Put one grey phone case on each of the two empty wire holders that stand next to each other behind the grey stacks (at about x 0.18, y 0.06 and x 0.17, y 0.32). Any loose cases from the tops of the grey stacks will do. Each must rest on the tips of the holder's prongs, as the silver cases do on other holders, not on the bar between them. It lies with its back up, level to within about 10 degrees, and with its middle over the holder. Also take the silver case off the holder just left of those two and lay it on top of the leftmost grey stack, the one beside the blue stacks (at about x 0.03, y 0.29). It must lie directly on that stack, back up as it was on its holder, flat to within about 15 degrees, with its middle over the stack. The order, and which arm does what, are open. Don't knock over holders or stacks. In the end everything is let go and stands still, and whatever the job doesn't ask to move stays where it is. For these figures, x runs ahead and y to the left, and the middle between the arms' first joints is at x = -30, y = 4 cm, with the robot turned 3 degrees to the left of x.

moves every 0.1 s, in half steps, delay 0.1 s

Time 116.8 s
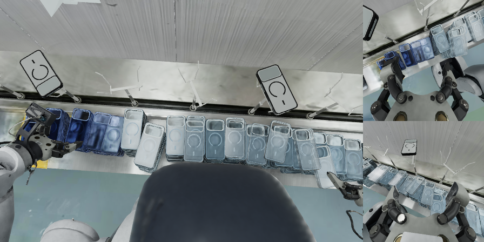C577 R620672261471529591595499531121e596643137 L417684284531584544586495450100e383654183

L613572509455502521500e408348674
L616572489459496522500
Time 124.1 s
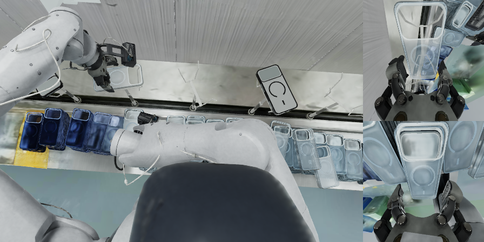C577 R470723275503600507597499475101e533617264 L442684330515599498511496401080e403595262

R502506502500500500469 L502504498500502500521e492512500
R502504502500500500480 L502502500500502500515e492510498
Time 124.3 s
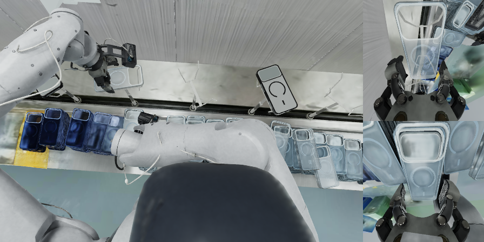C577 R470723275503600507597499475080e533617264 L442684330514599498511497401097e403596262

R502502502500500500490
R502502502500502500490
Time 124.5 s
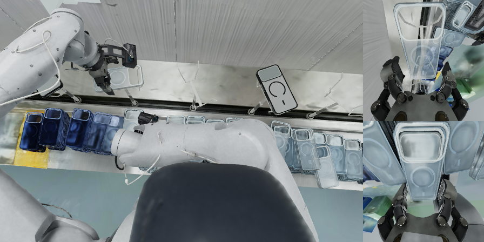C577 R470724275503600507597499475080e533617264 L442685330515599498510496401099e403597262

R502502502500502500491
hold
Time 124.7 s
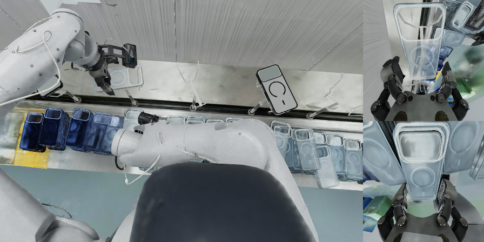C577 R470724275502600507597499475080e533617264 L442685330515599498510496401099e403597262

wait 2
R500488500 L498482500
R500478500 L496466500
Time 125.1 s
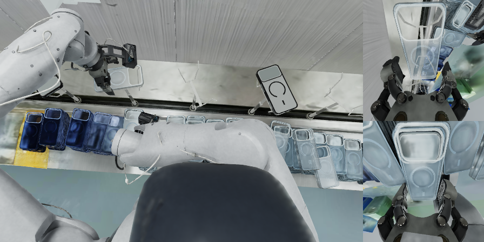C577 R470723275503600507597499474080e533617264 L442684330514599497510496401099e403596262

R507454510500496500490 L482462501502480500500
R515438517500492500490 L466468500502462502500
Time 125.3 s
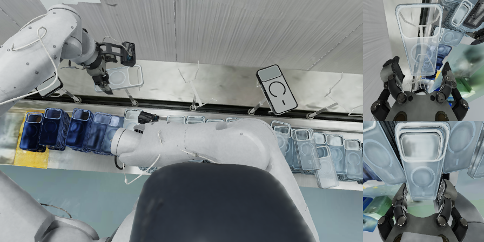C577 R470720275503600507597499476080e535615264 L441680330515599499515497401099e402595260

R533420542502484500490 L440478496502440502505
R550412559502476500490e531402476 L426484494502424502505e453498457
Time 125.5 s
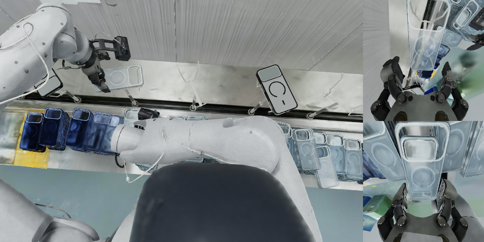C577 R473713277502600506598499481080e538608263 L435678330513599503536498407101e399593257

R561406579506474498490 L417490491500418502500e451508457
R563406580506476496490 L425494492500416500500
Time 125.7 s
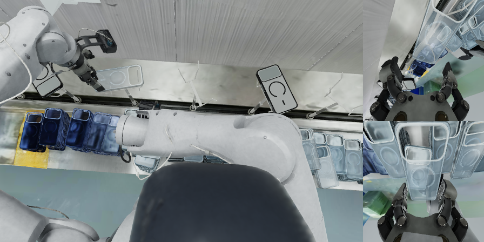C577 R478704285502600508600499492080e542600262 L426677330510599507562499422104e395593253

R560406575502476498490e537432474 L424496494500416500500
R558406573502476498490e526428462 L422498495498418500500
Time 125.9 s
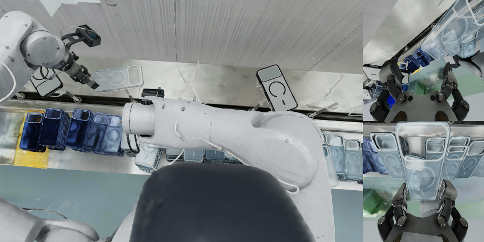C577 R484695291502600507600498502080e545594259 L418676329507599510583499445104e392594250

R567408580506476498490 L422498497498418500500
R571416580506474500490 L420496501498416500500
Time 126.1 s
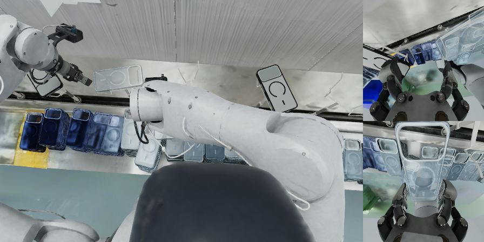C577 R490687298502600508599497512080e548588256 L410676329504599511596500472104e390594248

R585436581506474502490 L420494499498416498500
R593450583506474504490 L418494497498416498500
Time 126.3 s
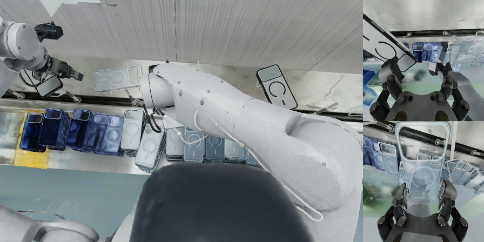C577 R498680306500599510597497523080e553584255 L401676328500599511600499503104e389595246

R590474573504476504490 L424494496498420500500
R582488563504478504490 L430496498498424500500
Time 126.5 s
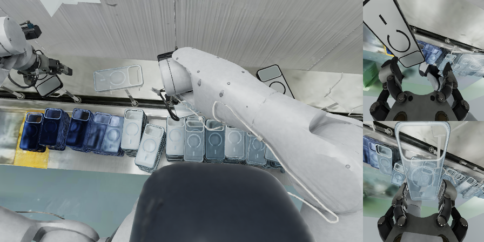C577 R507677314498599512595498532080e558583255 L393675328497600509594500533104e388595246

R558500541500486504490 L450500499500448498500
R540504526500494502490e533512510 L466508498500468498500
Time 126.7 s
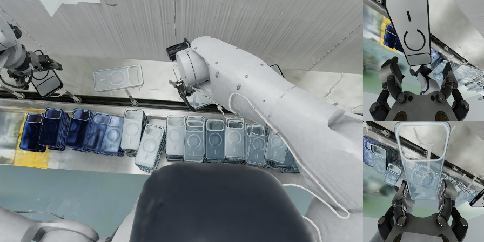C577 R513677319496599512592499538080e562584255 L388675328495600509586499552104e388596246

R517504511 L484508497500484500500
L494504498
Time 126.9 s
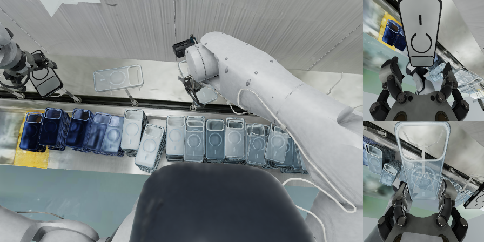C577 R516677320496599513592499539080e564585256 L386675327495600508582499557104e388596246

R496500498
hold
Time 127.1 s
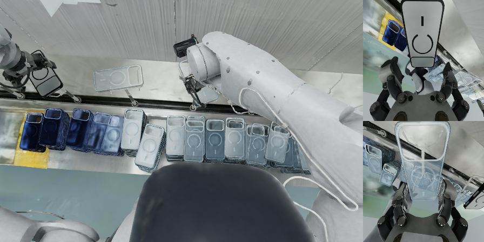C577 R515677320496599512592499539080e565585256 L385675327495599509582499557104e387596246

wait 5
R500514500 L502520500498500498500
R500528500 L502540500
